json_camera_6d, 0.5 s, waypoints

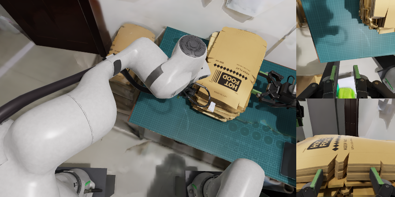R 467 -77 950, -90 -43 13, 45 -85 28, 91. L 103 -22 852, -2 31 95, 89 43 -12, 36. Camera 1073, 1 -31 -95
{"right": {"position": [0.467, -0.077, 0.950], "rotation": [0.011, -0.307, -0.952, 0.445, -0.851, 0.280], "gripper": 0.091}, "left": {"position": [0.103, -0.022, 0.852], "rotation": [0.451, -0.845, 0.287, 0.893, 0.434, -0.123], "gripper": 0.036}}

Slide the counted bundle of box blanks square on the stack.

{"right": {"position": [0.497, -0.066, 0.941], "rotation": [0.013, -0.309, -0.951, 0.435, -0.854, 0.284], "gripper": 0.091}, "left": {"position": [0.104, -0.023, 0.853], "rotation": [0.445, -0.849, 0.285, 0.896, 0.427, -0.126], "gripper": 0.036}}
